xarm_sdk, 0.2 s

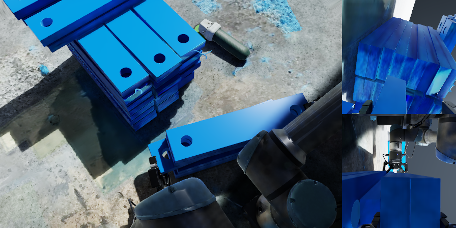R 211 -623 178, 28 96 1, -1 -1 100, 69. L 368 -97 147, 93 -38 -1, 12 27 96, 88. Camera 121 13 1100, 34 -24 -91, -57 -82 0
right.set_servo_cartesian([211.1, -622.6, 178.4, 89.3, 0.1, 163.5])
right.set_gripper_position(665)
left.set_servo_cartesian([367.8, -97.5, 146.6, 90.5, 17.1, 67.9])
left.set_gripper_position(850)

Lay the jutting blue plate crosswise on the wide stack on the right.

right.set_servo_cartesian([212.0, -620.1, 179.2, 88.9, 0.3, 163.5])
right.set_gripper_position(271)
left.set_servo_cartesian([368.7, -95.0, 148.5, 90.4, 17.3, 68.0])
